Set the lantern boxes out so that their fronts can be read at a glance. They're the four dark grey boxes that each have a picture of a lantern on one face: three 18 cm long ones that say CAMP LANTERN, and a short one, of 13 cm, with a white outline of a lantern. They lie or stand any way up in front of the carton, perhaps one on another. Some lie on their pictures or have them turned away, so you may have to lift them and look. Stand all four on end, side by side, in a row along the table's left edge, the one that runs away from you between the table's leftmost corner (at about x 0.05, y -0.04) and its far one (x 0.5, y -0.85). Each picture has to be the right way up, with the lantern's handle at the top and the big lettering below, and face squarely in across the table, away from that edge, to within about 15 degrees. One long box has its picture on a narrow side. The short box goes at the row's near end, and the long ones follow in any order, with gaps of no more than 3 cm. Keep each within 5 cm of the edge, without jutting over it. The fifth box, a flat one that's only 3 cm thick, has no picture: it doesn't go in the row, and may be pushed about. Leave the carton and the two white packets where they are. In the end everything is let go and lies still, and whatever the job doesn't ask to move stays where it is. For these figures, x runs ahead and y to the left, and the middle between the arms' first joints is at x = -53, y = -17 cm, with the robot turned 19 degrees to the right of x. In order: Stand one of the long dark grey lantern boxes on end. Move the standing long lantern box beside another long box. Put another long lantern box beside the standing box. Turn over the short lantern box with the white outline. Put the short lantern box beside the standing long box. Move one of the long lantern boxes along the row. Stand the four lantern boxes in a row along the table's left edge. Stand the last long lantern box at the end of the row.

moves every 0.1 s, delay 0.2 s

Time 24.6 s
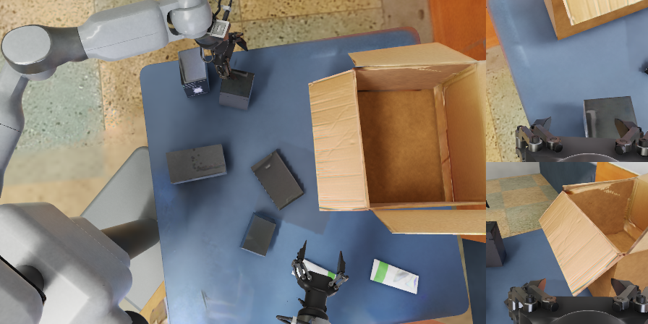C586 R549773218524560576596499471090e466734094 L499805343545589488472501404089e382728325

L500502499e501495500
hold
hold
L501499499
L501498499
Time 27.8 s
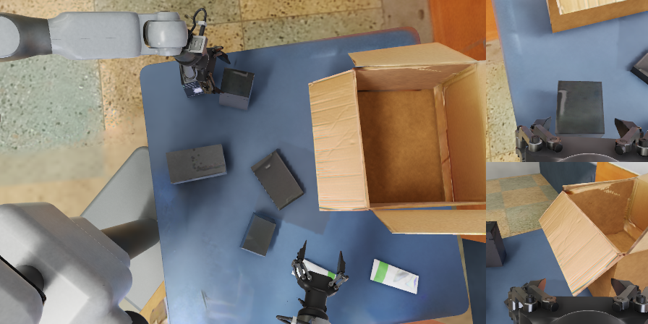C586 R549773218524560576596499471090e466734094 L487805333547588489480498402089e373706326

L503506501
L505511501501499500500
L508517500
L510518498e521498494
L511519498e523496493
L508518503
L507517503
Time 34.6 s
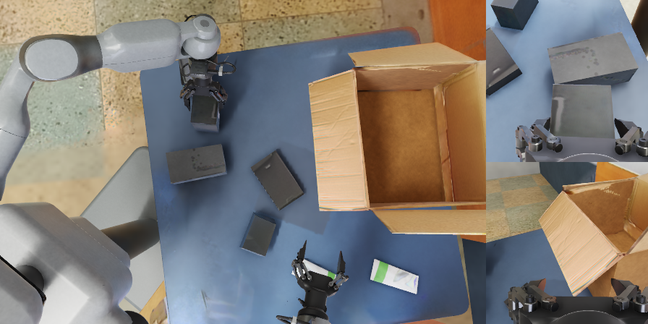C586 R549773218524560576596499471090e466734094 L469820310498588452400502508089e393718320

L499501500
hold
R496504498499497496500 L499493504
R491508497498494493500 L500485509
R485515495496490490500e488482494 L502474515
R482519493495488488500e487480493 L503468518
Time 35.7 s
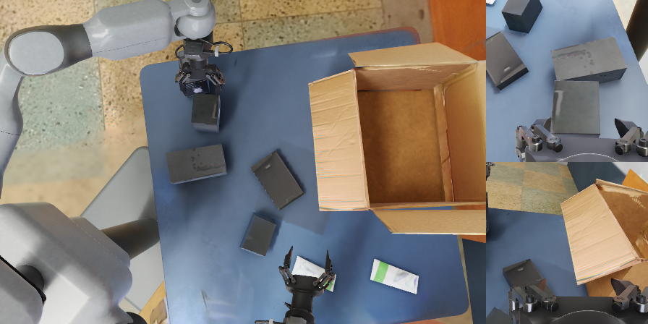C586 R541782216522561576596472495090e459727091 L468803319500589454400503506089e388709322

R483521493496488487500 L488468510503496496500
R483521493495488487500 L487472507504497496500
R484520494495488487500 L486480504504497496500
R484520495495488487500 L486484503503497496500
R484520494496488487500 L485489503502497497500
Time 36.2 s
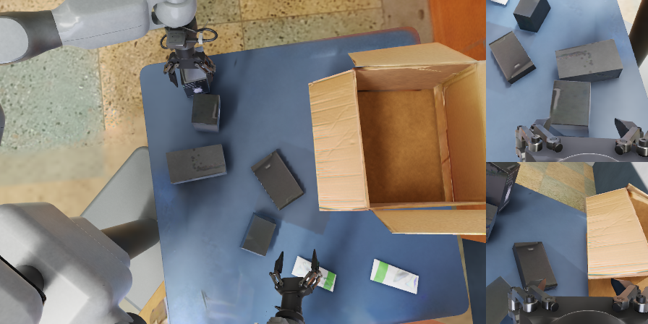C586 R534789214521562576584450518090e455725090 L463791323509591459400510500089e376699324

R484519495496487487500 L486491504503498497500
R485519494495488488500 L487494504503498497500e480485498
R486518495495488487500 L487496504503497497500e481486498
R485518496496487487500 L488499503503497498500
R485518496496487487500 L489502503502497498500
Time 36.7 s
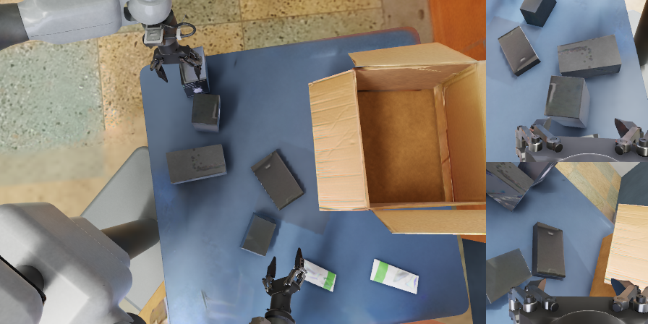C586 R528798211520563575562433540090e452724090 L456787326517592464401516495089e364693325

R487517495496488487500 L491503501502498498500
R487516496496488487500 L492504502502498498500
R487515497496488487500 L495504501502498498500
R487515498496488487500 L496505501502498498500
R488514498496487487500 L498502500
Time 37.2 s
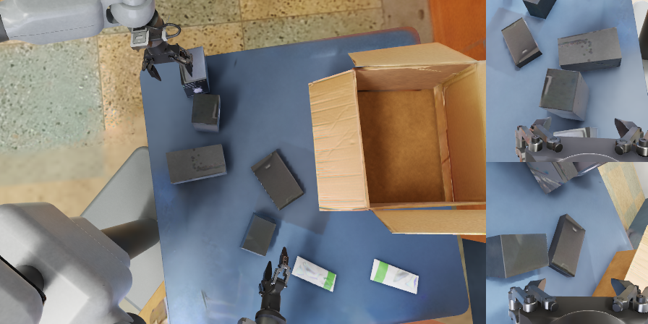C586 R522806209519565574536426556090e450724089 L452788327521592468402519491089e357691325

R488514498496487488500
R490514498497488487500
R490514497497488487500
R489514497496488487500e504491500
R491513497496488487500e508487501
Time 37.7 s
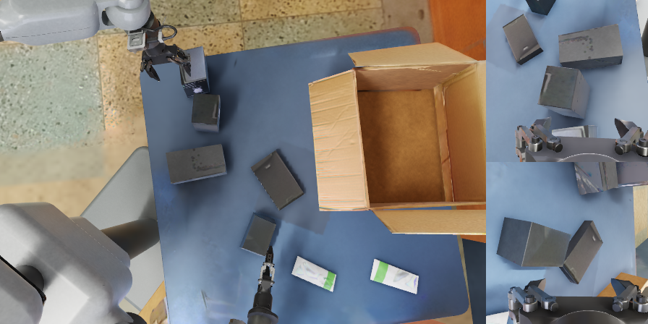C586 R517814208518566573499426567090e448726089 L452789328523592469403521490089e354691325

R489515496495487487500
R490515497495488487500
R491513498495488487500
R490512499496487487500
R492511499496487487500
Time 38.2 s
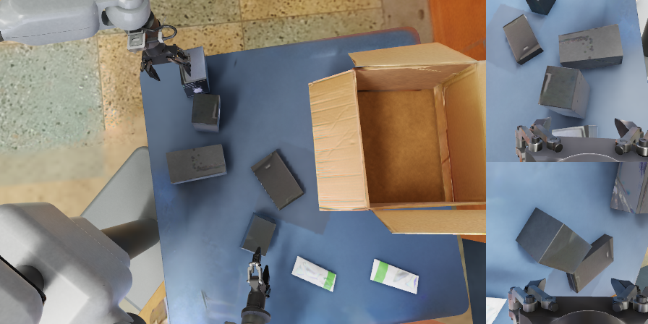C586 R512820207519568571466436569090e450723089 L452789328523592470403521490089e354691325

R492512498495488487500e509491502
R493511498496488487500e510490502
R490511499496487487500
R492510498495488487500
R492509498495488487500
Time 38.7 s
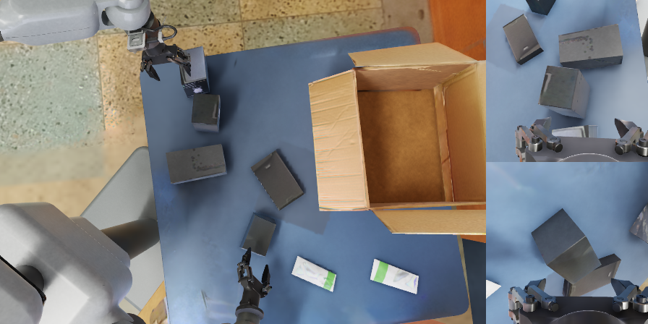C586 R509825206520568570436454562090e453721090 L452789328523592470403521490089e354691325

R493508500496487487500
R493508499496488488500
R495505500498492493500
R495505500497492492500
R497506499496490489500
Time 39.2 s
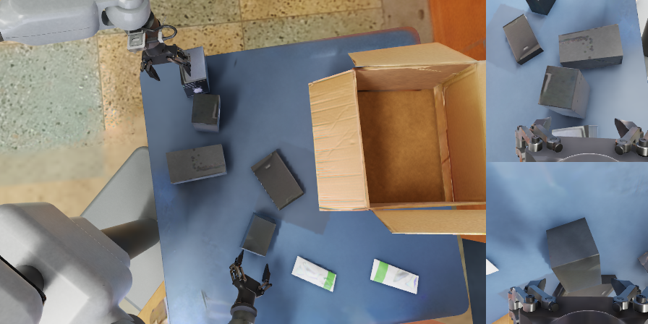C586 R506829205521569569418474550090e456718091 L452789328523592470403521490089e354691325

R495506499496489489500
R495505500497489489500
R496503501498494494500
R497502501e506496502
R498500501e505496502
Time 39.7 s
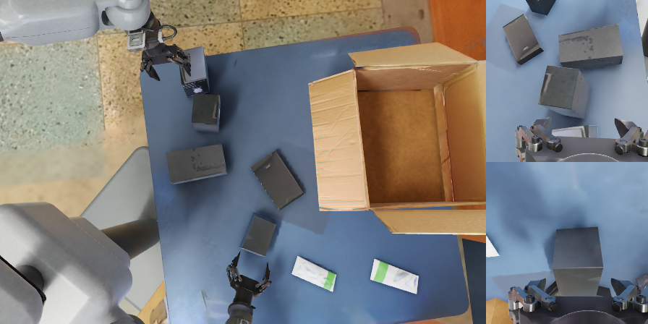C586 R505832204522569569407493537090e459717091 L452789328523592470403521490089e354691325

hold
hold
hold
hold
hold
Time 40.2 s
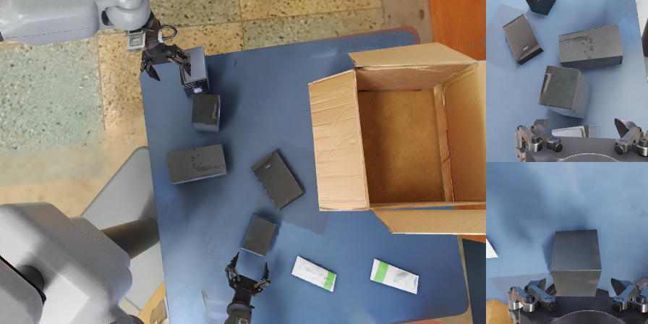C586 R504832204522570568407493537090e461716092 L452789328523592470403521490089e354691325

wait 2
R502505504
R503509509
R504514514
R505517516
R505517517
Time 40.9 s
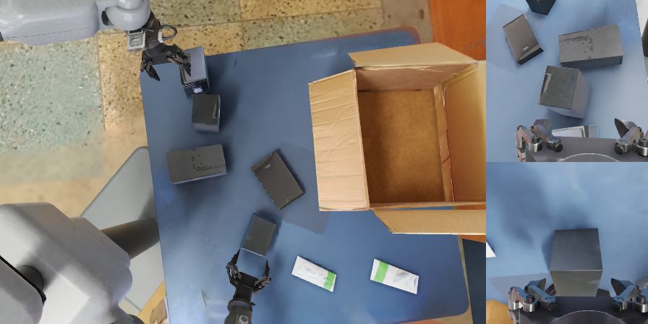C586 R505834207522569568408493537090e464718093 L452789328523592470403521490089e354691325

R505517516
R505515515
R504515514
R504513513
R503512511
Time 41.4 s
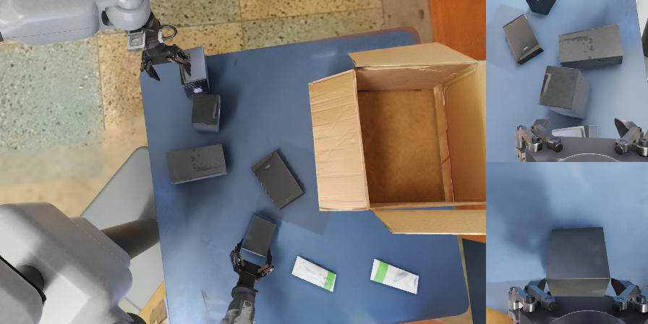C586 R508842215522569569408493538090e477724099 L452789328523592470403521490089e354691325

R502507506501499499460
R501503502500499499460
R501502499499500500460
R501502498499500500460
R501496498499500500460
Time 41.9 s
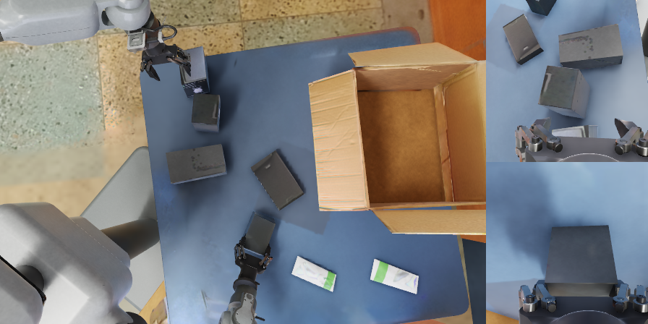C586 R509844218522568570407493537073e483726102 L452789328523592470403521490089e354691325

R501491498499500500460
R500485499
R499482500
R500488500
R500495500
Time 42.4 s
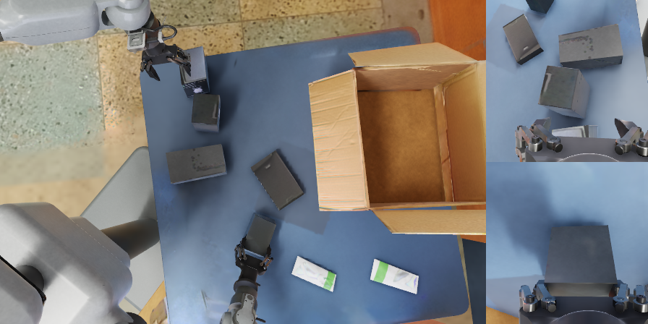C586 R509840218522569569407493537072e479725100 L452789328523592470403521490089e354691325

hold
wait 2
R499496500499502504490
R498492501498505508490
R499486503497508511490
R497484505496510513490
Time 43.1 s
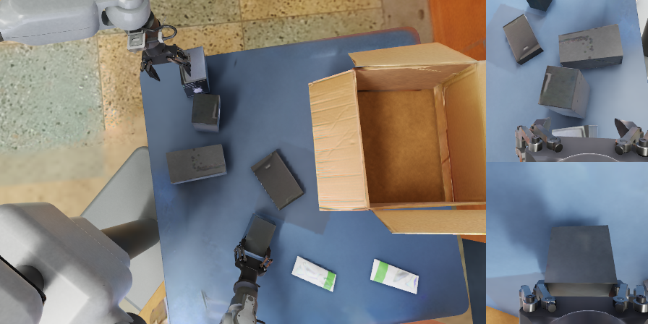C586 R508838217520572567409488540072e476725098 L452789328523592470403521490089e354691325

R498482507497510514490
R496482509497510514490
R497485508497510513490
R494485511497510514490
R494486510496510514490e516498509
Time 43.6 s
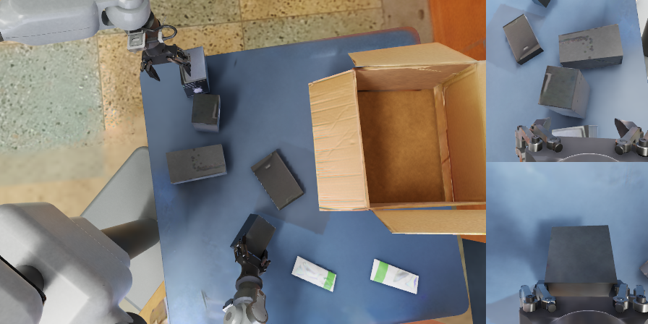C586 R506832218511581557425470558072e476726098 L452789328523592470403521490089e354691325

R494486511497509514490e520495511
R491489509496508514490
R492491507495509514490
R494490508496509514490
R494490509496509514490
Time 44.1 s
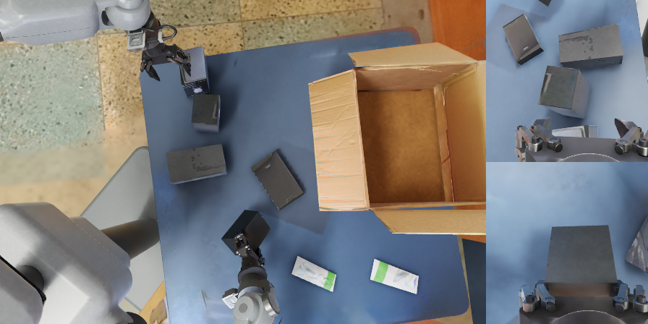C586 R501827222498587549448457574072e482726102 L452789328523592470403521490089e354691325

R494491509495510514490e520494514
R494492510496510514490e520493514
R493496508496510514490
R493498507495510515490
R493500508495510515490
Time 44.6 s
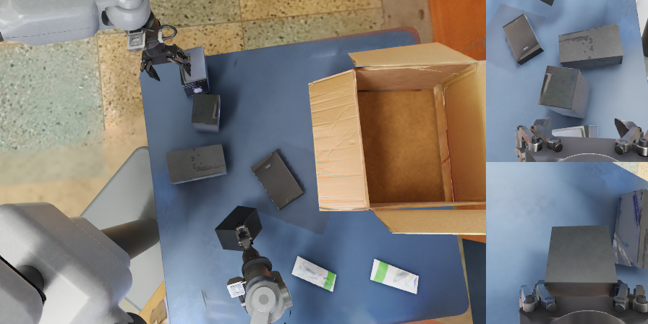C586 R497823225482588544475452584072e491724108 L452789328523592470403521490089e354691325

R494502509495510514490
R492505508495510515490
R491507507495510515490
R492509506495510515490
R492509506495510515490
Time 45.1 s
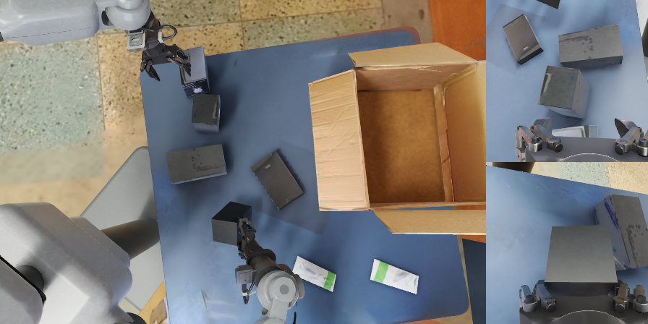C586 R492824229466584542504457590072e498724114 L452789328523592470403521490089e354691325

R492510506494511515490
R492510506494510515490
R492511505495510515490
R492512505494510515490
R493513504494510515490
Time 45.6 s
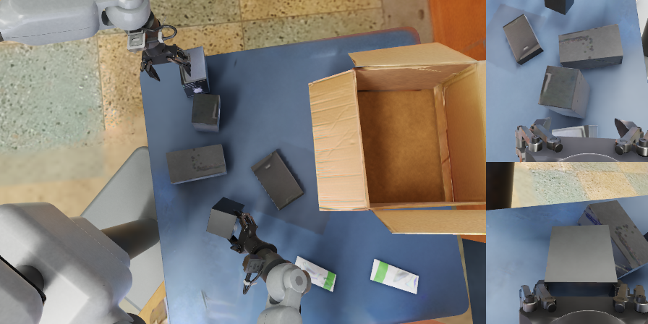C586 R487828233452576544531469590072e505724122 L452789328523592470403521490089e354691325

R494514504494510515490
R495515502495510514490
R495515501496509513490
R496514500496507511490
R498514499497504508490
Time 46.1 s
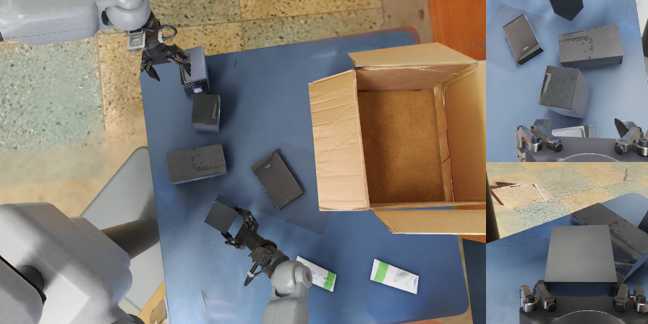C586 R484834235441566548553487584072e510725130 L452789328523592470403521490089e354691325

R499509500498502505490
R499508500499501502490
R499507500500501502490
R499506500
R500506500
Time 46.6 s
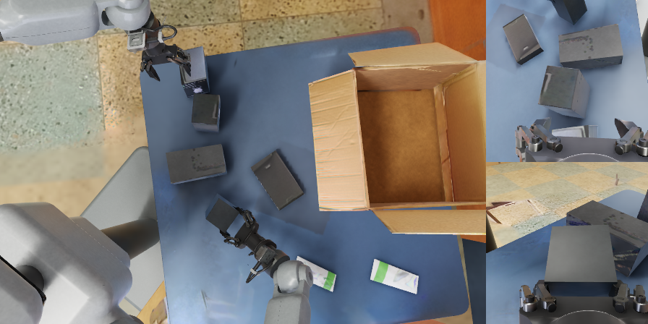C586 R484838235438562549558494581072e513726135 L452789328523592470403521490089e354691325

R500505501
R500505500
R500505500
R500502500500500500519
R500500500500500500519
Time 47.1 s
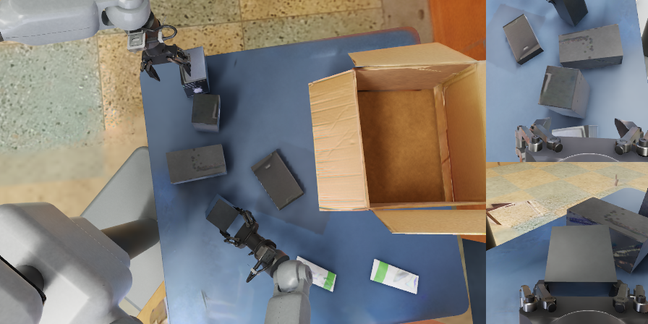C586 R484841235438562549558495581072e514727136 L452789328523592470403521490089e354691325

R500500500500500500516
R500500500500500500505
hold
hold
hold
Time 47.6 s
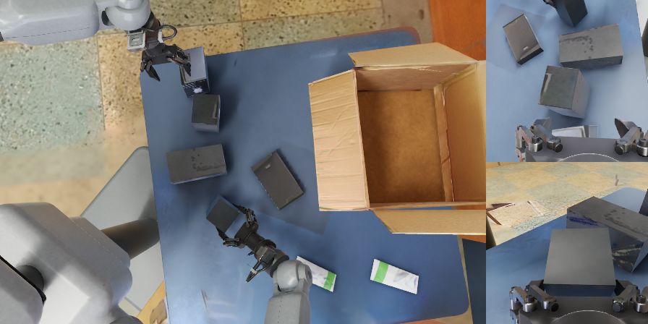C586 R484841235438562548558495581089e514727136 L452789328523592470403521490089e354691325

hold
R506495496 L503501486498498499500
R511489492 L505502473496496499500
R517486490 L506504464494496498500
R519485490 L507505463494496498500
R518485491 L506507465494497498500
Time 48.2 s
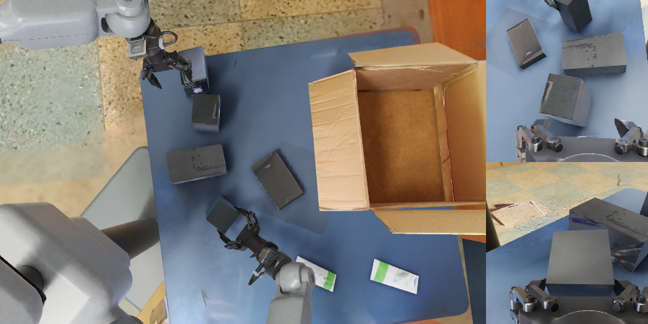C586 R486838232437562548558496582089e512726134 L454790319526591467404522484089e353692325

R517483492 L506508464494497498500e495513504
R517480492 L506509464493495498500e494516505
R517481493 L505509466494496498500
R517478494 L505510467494496498500
R516473493 L506510465493496498500
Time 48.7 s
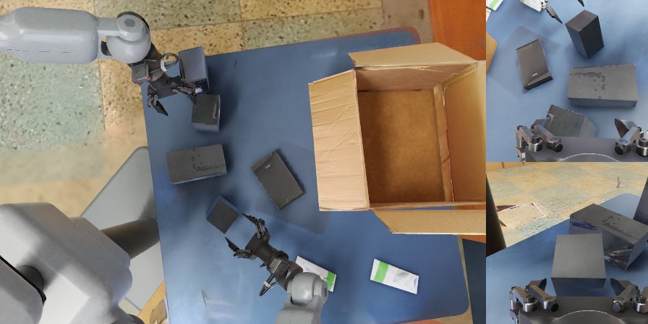C586 R493829227437561548557495582089e508724127 L457794303532586460406523474089e351696326

R514475496 L504510470494497499500
R513473497 L504510471494496498500
R512469496 L506512468494495497500e498519504
R511474499 L503511473495497499500e498517504
R511477499 L504511472494497499500
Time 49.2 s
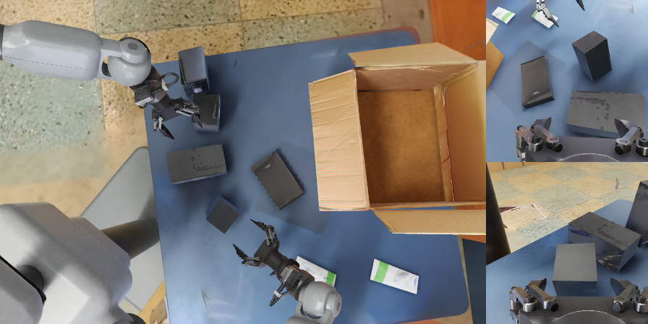C586 R499816223437562547558496582089e503724120 L461799288540580455410524464089e351701328

R511477497 L507511470493494497500
R510482499 L502511475494497499500
R510489499 L501511476494497499500
R509492497 L507512474493494497500
R510494498 L503516467492494498500
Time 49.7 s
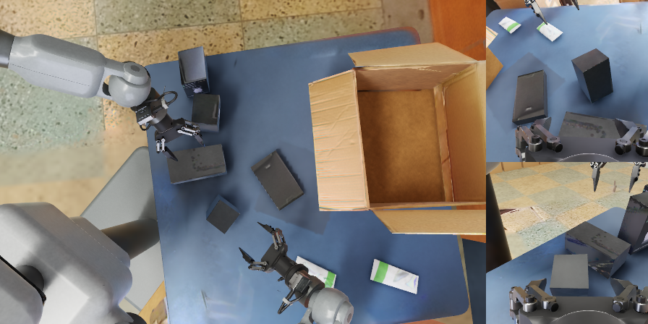C586 R502807222437561548557495582089e501724117 L464804276546574451414524455089e352710329

R509497498 L503516469492495498500
R507500498 L504515471492495498500e501529502
R506502499 L504515472492494498500e500530501
R504502500 L504514474492494498500
L503513476492495498500
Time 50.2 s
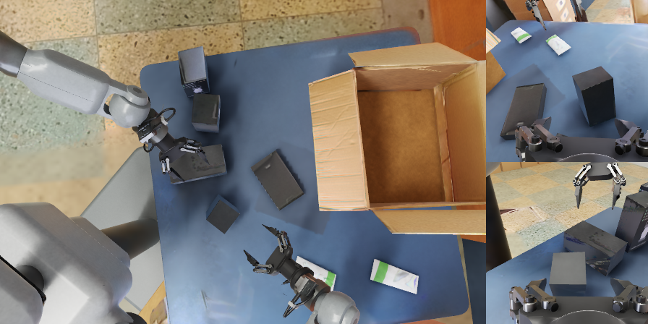C586 R506806221438562549558495581089e500724117 L466812262554565447420520443089e353720330

L504512478493495498500
L503512479493494498500
L503511480492495497500
L502511481492495498500
L502511486493495498500
